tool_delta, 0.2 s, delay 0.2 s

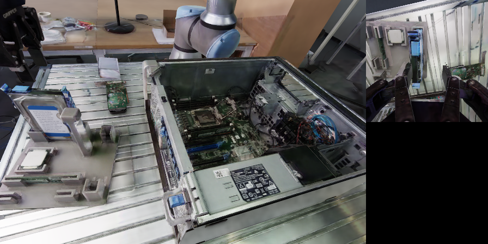R -278 222 326, 0 100 1, -10 -1 99, 52. Camera 418, 9 72 69, 99 -12 0

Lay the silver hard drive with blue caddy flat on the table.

R495477520500500500500
